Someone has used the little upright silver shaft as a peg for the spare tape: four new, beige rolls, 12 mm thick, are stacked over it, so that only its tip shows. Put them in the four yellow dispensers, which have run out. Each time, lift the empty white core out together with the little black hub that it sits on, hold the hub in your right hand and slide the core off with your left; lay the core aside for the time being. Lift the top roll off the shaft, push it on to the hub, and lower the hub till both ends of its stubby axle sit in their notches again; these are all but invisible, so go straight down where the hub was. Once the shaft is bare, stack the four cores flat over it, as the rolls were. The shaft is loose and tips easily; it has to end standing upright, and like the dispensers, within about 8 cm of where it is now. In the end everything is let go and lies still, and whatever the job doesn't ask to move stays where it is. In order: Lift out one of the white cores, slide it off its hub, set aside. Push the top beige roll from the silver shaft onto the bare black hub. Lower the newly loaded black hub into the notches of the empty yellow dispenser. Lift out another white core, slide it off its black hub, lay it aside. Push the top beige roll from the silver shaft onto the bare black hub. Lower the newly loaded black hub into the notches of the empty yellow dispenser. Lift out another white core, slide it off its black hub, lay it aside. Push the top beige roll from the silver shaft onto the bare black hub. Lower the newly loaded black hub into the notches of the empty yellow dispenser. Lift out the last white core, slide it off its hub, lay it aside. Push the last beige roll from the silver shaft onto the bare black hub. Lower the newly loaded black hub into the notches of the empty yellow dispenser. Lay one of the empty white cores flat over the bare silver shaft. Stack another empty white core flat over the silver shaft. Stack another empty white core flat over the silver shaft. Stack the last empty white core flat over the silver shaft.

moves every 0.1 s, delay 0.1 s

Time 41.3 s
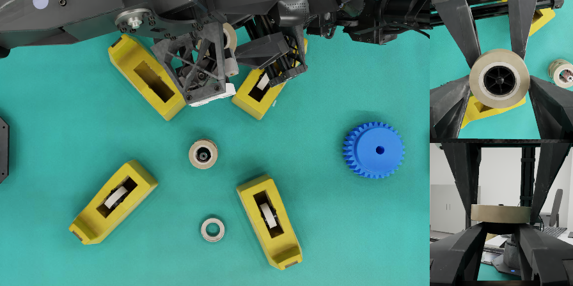C588 R501627282418457462457502590022 L503626283526596508531500405047

R501486496503500503490 L499504500
R501486497503500504490 L499507501499499502490
R501487496503500504490 L498508501
R502485496503500504490 L499508500
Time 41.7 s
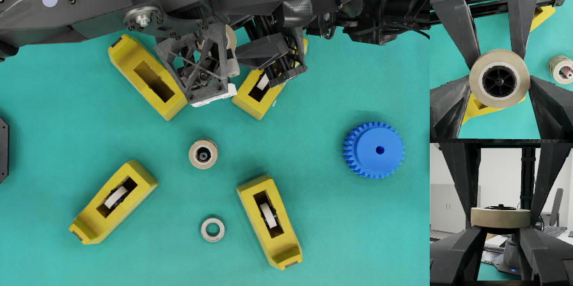C588 R500627282418458462457503590022 L503626283525597507531499405047

R502485496503500504490 L499509500
R502484497503500504490 L498512501
R502484497503500504490 L499513500
R502483496503500504490 L500500500500500500490
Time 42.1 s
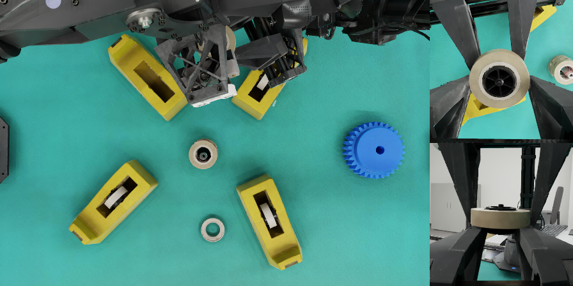C588 R500629282417458462457503590022 L503627283525597508531500405047

R502481497503500505490 L500500500
R502480495503500505490
R502481496503500505490
R502480496503500505490 L500501500500500500516
R502481496503500505490 L499501501500500500516
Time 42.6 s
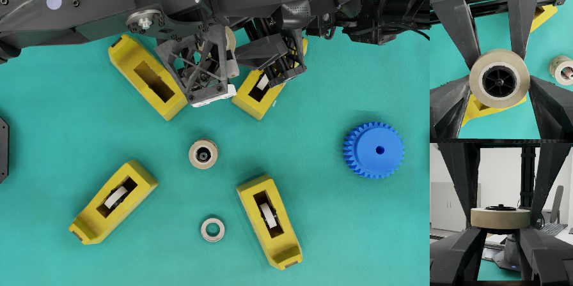C588 R500629282417458462457503590022 L503627283525597508531500405048

R502480496503500505490 L499501500500500501514
R502480496503500505490
R502483496503500504490
R502483497504500504490
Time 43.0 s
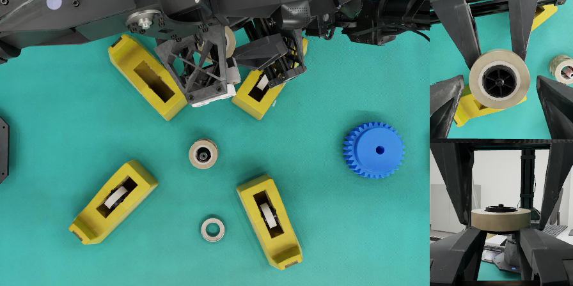C588 R500628282418458462457503590022 L503628283524597507531500405061

R502483495504500504490
R502482496504500504490 L499490501501507496500
R502481496504500504490 L497480501501515492500
R502483496503500504490 L494474501501519489500
R502482497503500504490 L489471501501519488500
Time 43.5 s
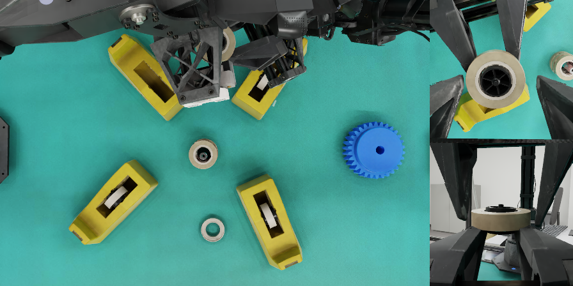C588 R500628282417458462457503590022 L503624282530595504515499401061

R502484498516507509490 L487480499501511480500
R503487500528513515490 L484490496500503473500
R503486500543520522490 L484500496500499470500
R503485501552525527490 L485506496500498470500
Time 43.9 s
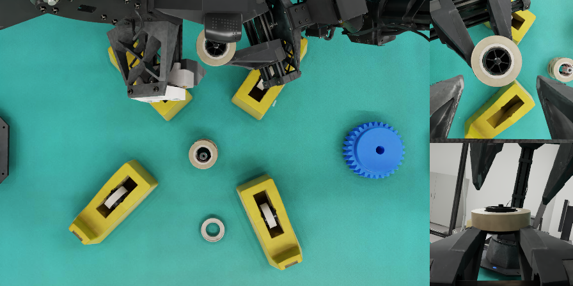C588 R500629282418458462471473592022 L499620281555583500503498400061

R503485502556528530490 L496514497499498481500
R502485502557527531490 L506519498498498492500
R502487501556526531490 L511516498498499498500
R501489501556526531490 L511513499
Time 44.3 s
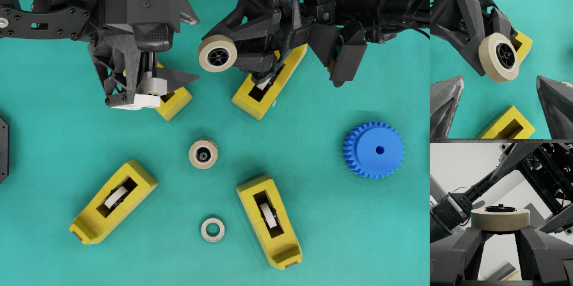C588 R499628284419458459518416551022 L500623280568573501505497400061

R501490501546522526490 L507510498
R501491501537517521490 L505505498
R501491501521510512490 L503504500
R501489502510504506490 L502503499
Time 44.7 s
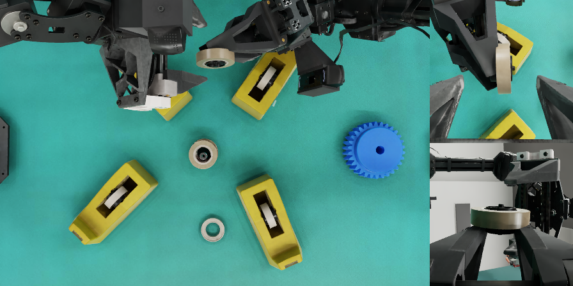C588 R499628285420459456545411503022 L501625280568573501504497400061

R502488501504501503490 L502503500
R502488502503501503490 L502503499
R502488502503501503490 L501503499
R502488502503501503490 L502502499
R502488501503501503490 L501503499
R502489502502501503490 L502504499
R501486501503501503490 L502503498
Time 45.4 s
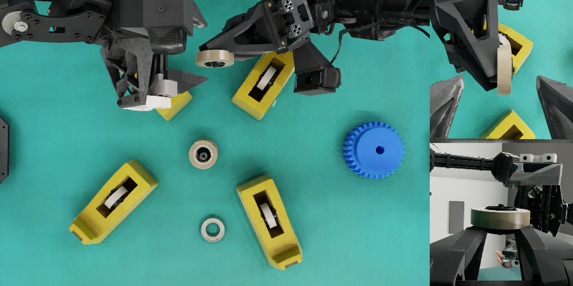C588 R499628285420459456545411501022 L502625280568573500504497400061

R502488502502501503490 L502503499
R502488502503501503490 L502502499
R502487501503501503490 L501503499
R501488501502501503490 L502502499
R502487502502501503490 L501502499
R502488501503501503490 L501503499
R502486501503501503490 L501502500
R502487502502501503490 L501503500
R502487501502500503490 L501503500
R502487501502501503490 L501503500
R502486501503500503490 L501502499
R502487501502501503490 L501503499
R502487501502501503490 L501503499
R502487502502501503490 L501502501
R502487500503500503490
R502487501502501503490 L501503499
R502487500502500503490 L502505498500500499460
R502487500502500503490 L503507498501500499460
R502487500503501503490 L502506497501501499460
R502487501502501503490 L500506498500500500472
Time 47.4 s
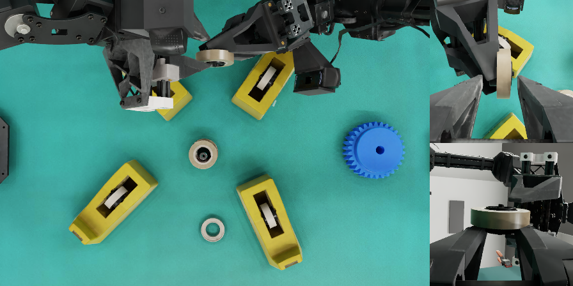C588 R499628285420459456545411501022 L502625280569572501504498400016

R502486500502500503490 L500506499499500501485
R501486500502500503490 L499506500499500501490
R502486500503500503490 L499505500499500501490
R501487499502500503490 L499505500499500501490
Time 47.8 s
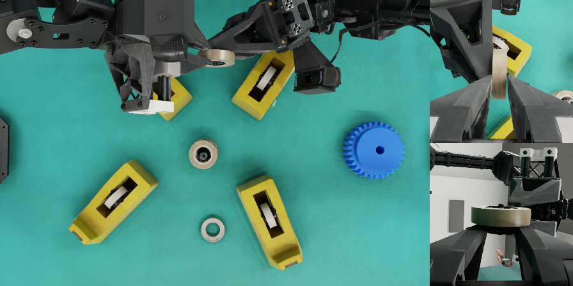C588 R499628286420459456545411501022 L503625279570572501503498400011

R501487499502500503490 L499506500
R501487500502500503490 L499504500
R501487499502500503490 L499505500
R502486500502501503490 L499505500
R502486500502501503490 L499504501
R502486500502501503490 L499505501
R502487500502500503490 L499504501
R502487501502501503490 L499505501
R502485501502501503490 L499506500
R501486500502501503490 L499504501
R502486500502500503490 L499506501
R501486499502500503490 L499505501
R502487500502501503490 L499504501
R501487499502500503490 L499505501
R502487499502500503490 L499506501
R502487501502501503490 L499504501
R502487500502500503490 L500506500
R502486499502500503490 L499505501
R502487500502500503490 L499505500
R502486499502500503490 L499504501
R502487498502500503490 L499504502
R502487500502501503490 L500503502
R501487499502500503490 L501500503500499500490
R502486500502500503490 L501499505
R502487500502501503490 L501498506
R501486500503501503490 L503497505500499499490
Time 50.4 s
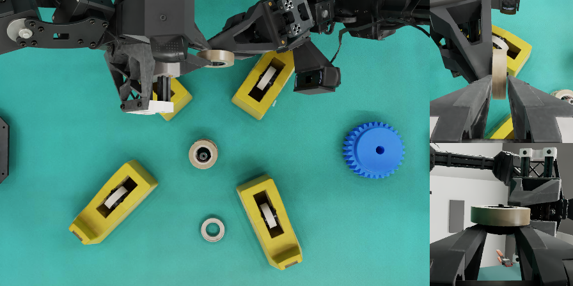C588 R499629286420459456545411501022 L502625279569572501503498400011

R501486500502501503490 L502497505
R502487500502500503490 L502498505
R502486500502500503490 L502497505
R502486500503500503490 L502497505
R502487500502500503490 L502497505
R501486499502500503490 L502497504
R502486499502500503490 L503497504
R502486499502500503490 L502498504
R502487500502500503490 L502497504
R502487500502500503490 L502498503
R501486500503501503490 L502497505
R502485499502500503490 L501497504
R501486499502500503490 L502498503
R502487500502500503490 L502498504
R502487500502500503490 L502498504
R502487500502500503490 L502499503
R501486498503500503490 L502497504
R501487498502500503490 L502497503
R502486500502501503490 L502496504
R501486499503500503490 L502497505
R501486500503500503490 L502498504
R501486499503500503490 L502497504
R501487499502500503490 L502498504
R502487500502501503490 L502497504
R502487500502500503490 L502498504
R502486500502500503490 L502498504
R502486500502501503490 L502497504
R502487500502501503516 L502497504
R501487499502500503516 L502498503
R501486499502500503513 L501499504
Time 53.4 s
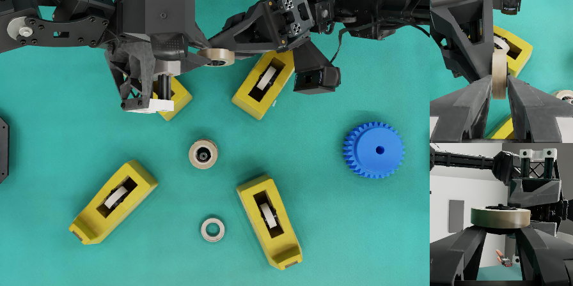C588 R499628286420459456545411501035 L503625279569572501503498400011

R502487499502500503500 L502498504
R502487500502500503500 L502498504
R501487499502500503500 L502498504
R502488500502500503500 L502497503
R502487500502501503500 L502498504
R501487500503501503500 L502499503
R511496501502500501500 L502499504
R522507505501500500500 L502497503
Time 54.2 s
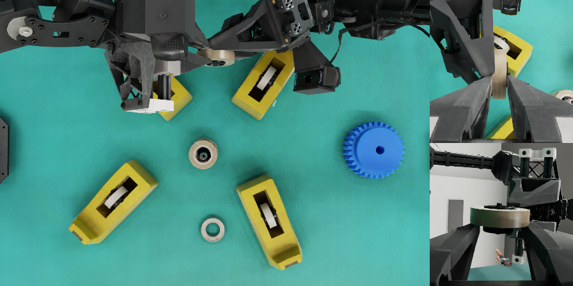C588 R500629286420459456545411501036 L503625279569572501503498400011

R541504496501501499500 L497502502500488502490
R554499488501503498500 L492505500500477505490
R559489470502504495500 L492503499501471506490
R559482461502505494500 L493502498501471507490
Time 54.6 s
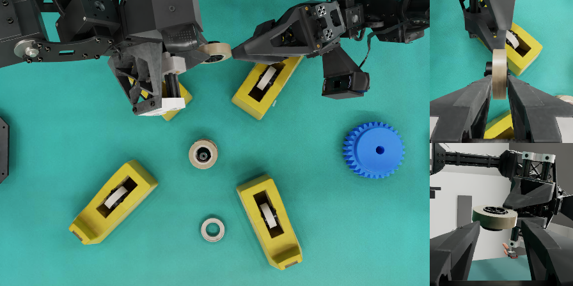C588 R515633283416463460540408501036 L501628281563576515529495404011

R559482457501507492500 L493500501501471507490
R559484455501507492500 L492500503501470507490
R559487457500507491500 L492502504500469507490
R559488456500506491500 L492502503499469507490
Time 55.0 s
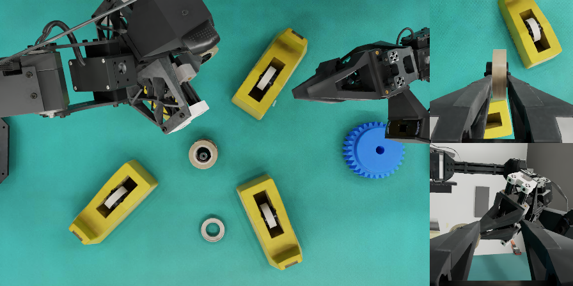C588 R535628268410472467530405499036 L498629282545582535564497423011

R557489457499506491500 L492503503498469507490
R556491459499507490500 L491502503497468506490
R547493465500506492500 L490502502496468505490
R540496471501505493500 L491502501495468504490
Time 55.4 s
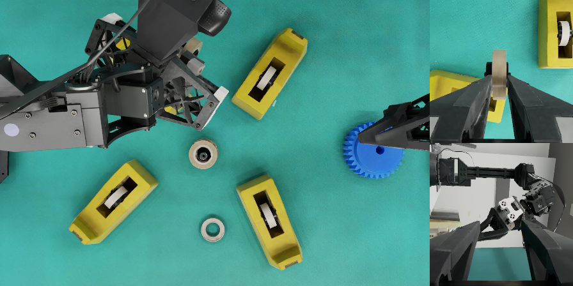C588 R554624254405482474519402499036 L494631283523587544589499455011

R524500482501503496500 L490502502495468503490
R511503493502503498500 L489503504495467503490
R503503497 L490503502494467502490
R501502498 L490503503494467501490
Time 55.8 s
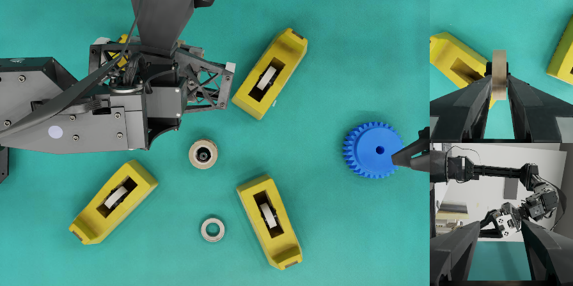C588 R560623250404486477515401497036 L490633283503591542600500493011

L490503503493466501490
L490503503493466500490
L490504502494467499490
L490505502494467499490
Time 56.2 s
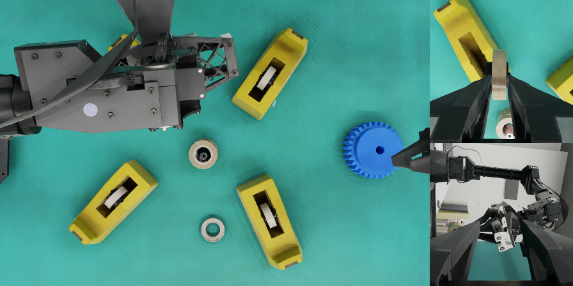C588 R560623250404486477515401497036 L486635283488594532594501534011

L490504502494467498490
L490505502494466498490
L482518501496476498490
L473530501498485499490
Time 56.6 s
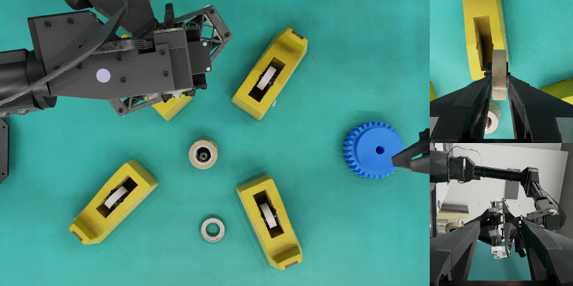C588 R560624250404486477515401497036 L483639283481596519574501567011

L473536500499493500490
L477533499500497500490
L485529501500499501490
L489525501
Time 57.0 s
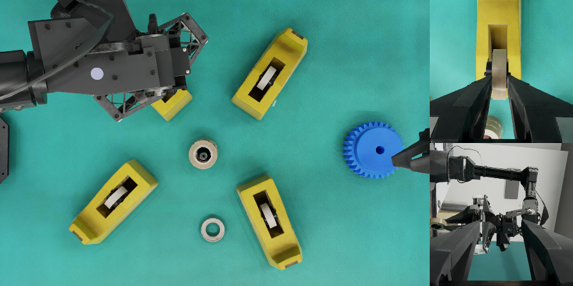C588 R560624250404486477515401497036 L477652282481597517571502570011

L492515501
L493508502
L493504502501499503490
L493503503501498503490
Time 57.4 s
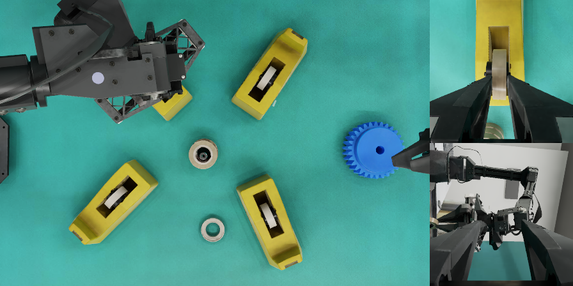C588 R560624250404486477515401498036 L477655282482597517571501570011

L493503502500498503490
L493503502
L493502502
L493501502
L493502502
L494502502
L493502502
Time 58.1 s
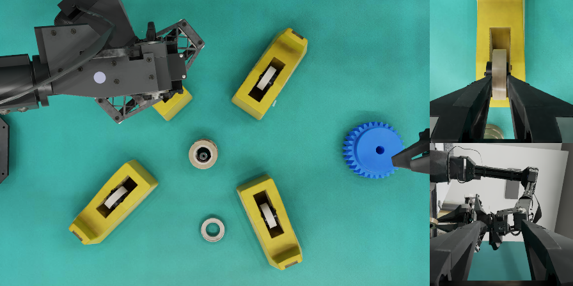C588 R560624250404486477515401498036 L476655282481597517571502571011

L494502502
L495501502
L494502501
L494502502
L495503501
L495501501
L495502502
L495502501
L495503501
L495502502
L495502501
L495502501
L495502501
L495502502
L496505502501500502490
L497508503502501502490
L496508503502501502490
L495509501
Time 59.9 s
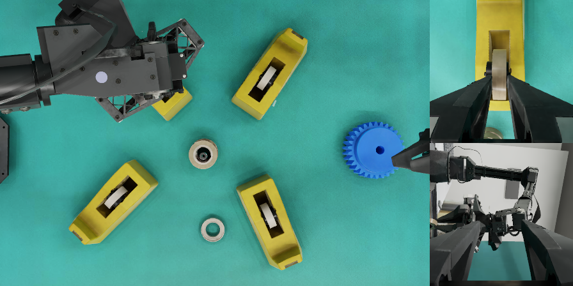C588 R560624250404486477515401498036 L476656283480596518571501570011

L495509501
L496510501
L496509499
L496511499500501502490
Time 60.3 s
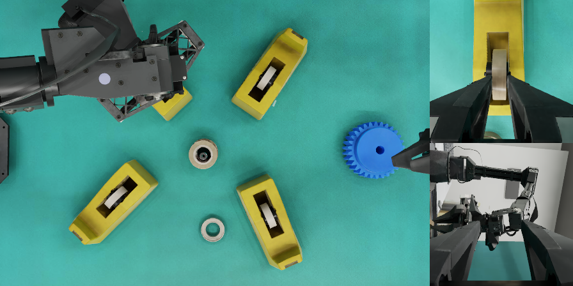C588 R560624250404486477515401498036 L476659283480596518571501570011

L496508500
L495508500
L495509500
L495508500
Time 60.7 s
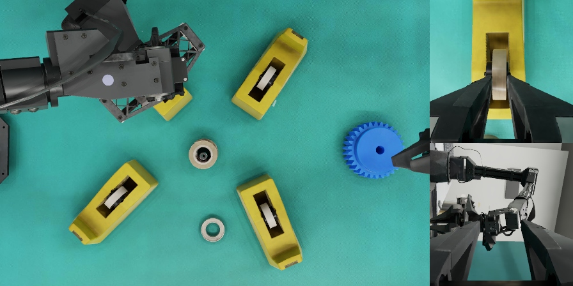C588 R560624250404486477515401498036 L476661283481596518572502570011

L496509499
L495510500
L494509500
L495508499500501503490
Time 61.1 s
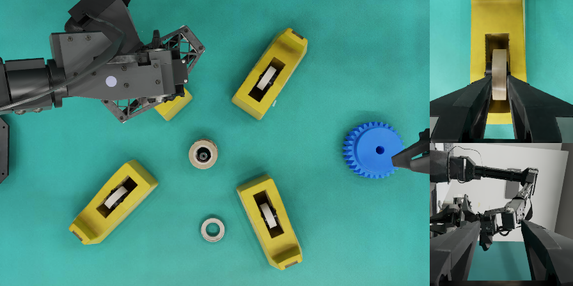C588 R560624250404486477515401498036 L476663283481596518572502569011

L495508500
L496509500
L496510501
L495510500
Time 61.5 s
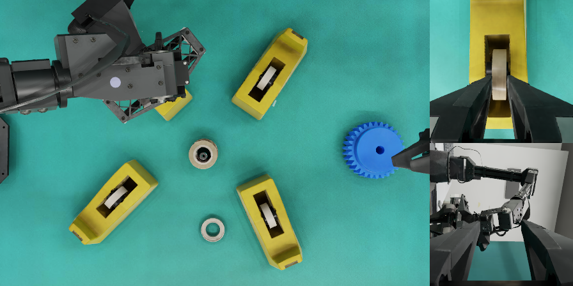C588 R560624250404486477515401498036 L476665283480596518572502569011

L495510499500502502490
L495510500
L500500500500500500490
L500500500
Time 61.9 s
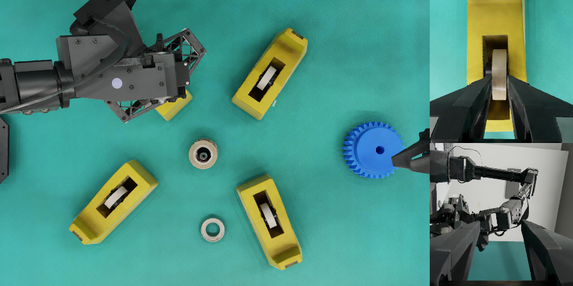C588 R560624250404486477515401498036 L476666283480596518573502569011

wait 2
L499501501500500500532
L500501500500500500532
L499501501500500500524
L498500501500500501505
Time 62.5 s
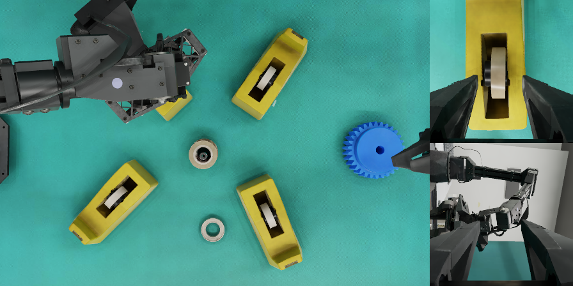C588 R560624250404486477515401498036 L477666283481597518573501569041

hold
L498500501
L498499501
L500486502501500499500
L501473503501500498500
L511465502501506498500
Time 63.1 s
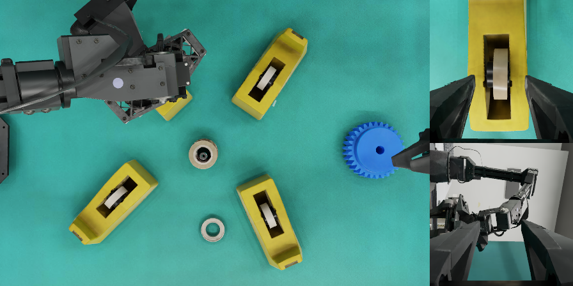C588 R560624250404486477515401498036 L476664283479596518573503569042

L518461501501512499500
L533473499501524499500
L544484498501534499500
L550495496501540500500
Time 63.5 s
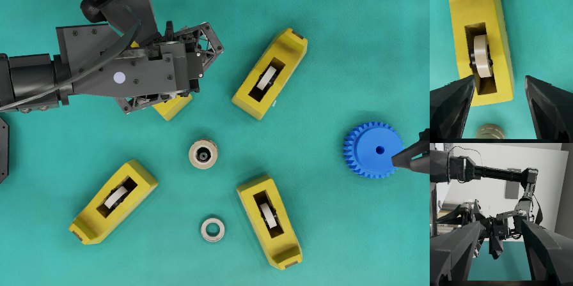C588 R560624250404486477515401498036 L486655284485596522588503548042

L552498495501541499500
L553497497501540498500
L553496498501540498500
L553495497501540498500
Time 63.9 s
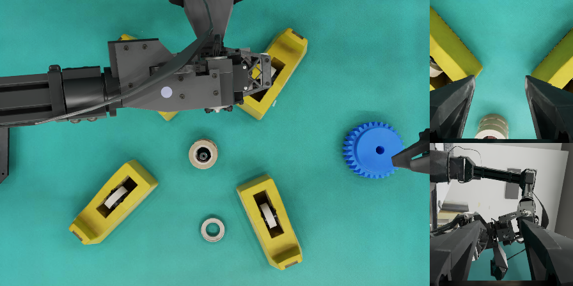C588 R560624250404486477515401498036 L506656283498597525600504492042

L553496496502540498500
L549498495502537498500
L546501495501533498500
L529509496501519498500
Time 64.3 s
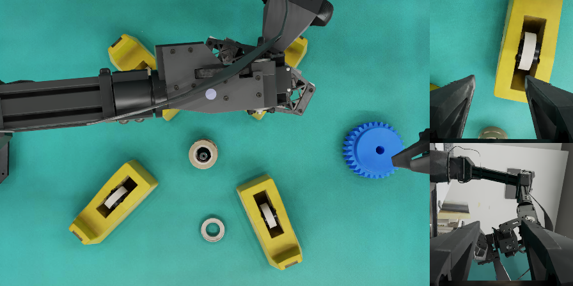C588 R560624250404486477515401498036 L521658282508597524588505453042

L515516497500508498500
L507508497500502498500
L503502498
L501497497
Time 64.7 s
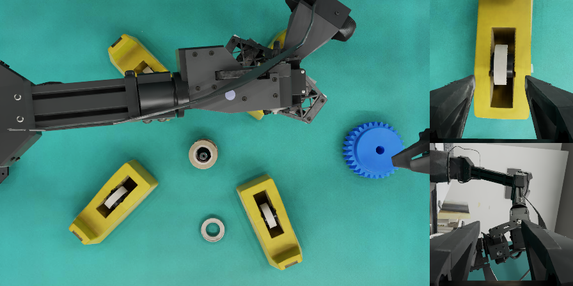C588 R560624250404486477515401498036 L524663281509597524585505448042

L502497497
L501496497
L501496497
L501496498
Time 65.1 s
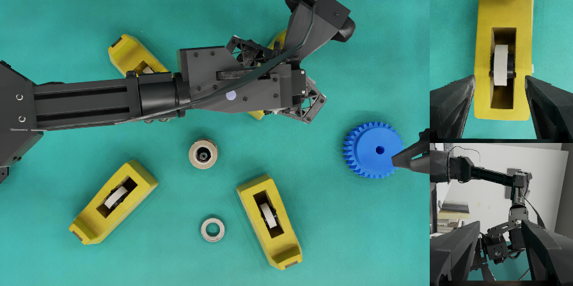C588 R560624250404486477515401498036 L524663281509597524585505447042

L502496498
L502494498
L501496497
L502495498
L502496498
L502494498
L501495497
L502495498
L502495498
L502495497
L501496498
L502495497
L501496498
L502495498
L501496497
L501496497
L502496498
L501495498
L501499497
L501501496
L500504496499500500500
L499507495
L499504495
L499505497
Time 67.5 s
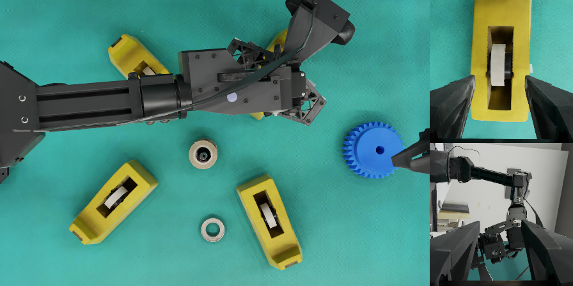C588 R560624250404486477515401498036 L524665281509597523585505447042

L499505496499501500500
L499508497
L499505497
L499505497
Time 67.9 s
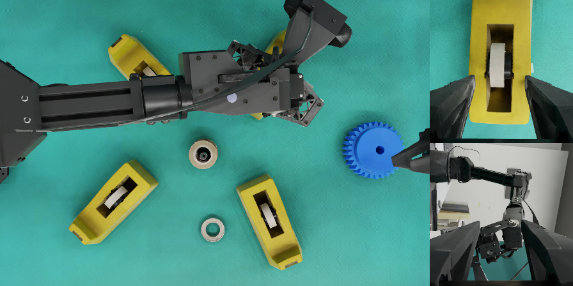C588 R560624250404486477515401498036 L524667280509597522585505447042

L499505497
L499505498
L500500500
hold
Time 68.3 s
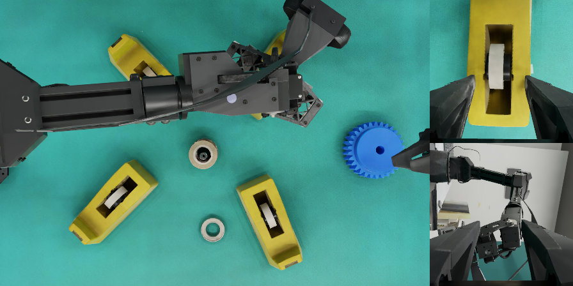C588 R560624250404486477515401498036 L524668280509597522585504447042

hold
hold
L499500500500500500460
L500500499500500500460
L500499499500500500473
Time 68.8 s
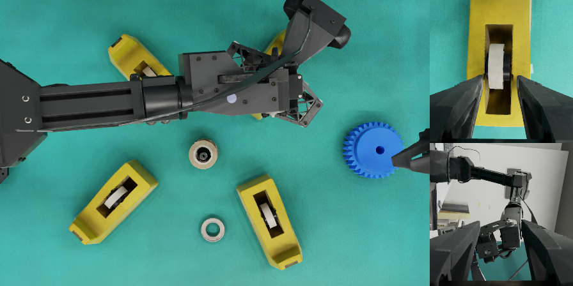C588 R560624250404486477515401498036 L524668280509597522584504447011

L500500500500500500490
L501499499500500499490
L500500499500500500490
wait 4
L502486500500500498490
L504473500501500497490
L504462501500500497490
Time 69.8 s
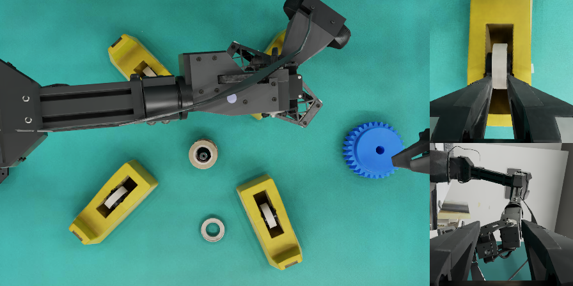C588 R560624250404486477515401498036 L524667280508597522584505447011

L505452500500500495490
R491500507500499502500 L501439500501501495490
R482498514500498504500 L498429502502502494490
R468498525499497506500 L490439501506512491490
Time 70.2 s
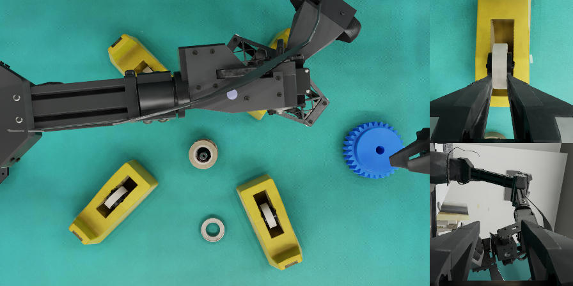C588 R557624251404485475516401497036 L523655280508597522583506445011

R458499533499497508500 L483455499509522489490
R451500538499496509500 L477467500510527487490
R449501539499495510500 L474471502510527485490
R447499540499495510500 L474472502508528483490
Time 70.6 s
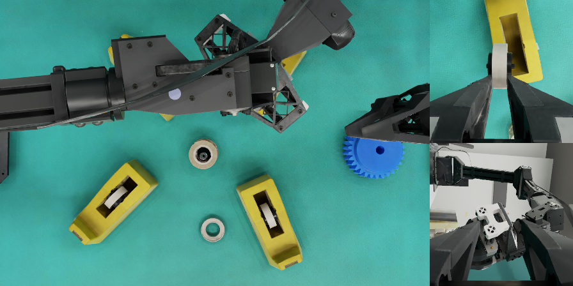C588 R541625263407476470525403500036 L517643280527593526564503423011

R447498538500494510500 L474473502507528483490
R447497538501494510500 L474474505505526482490
R447497537501494511500 L474474502503526482490
R452495532501494510500 L475475502501526482490
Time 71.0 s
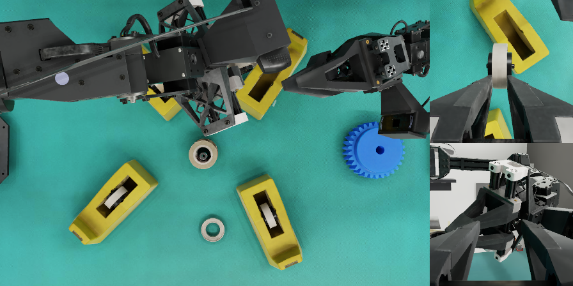C588 R521627278412466466535406504036 L509635279551584517530500405011

R458494529501495509500 L475476501499525482490
R467492520502495507500 L483471502498516485490
R474492515502496506500 L490466503497508488490
R486491507502498505500 L496477500498503493490
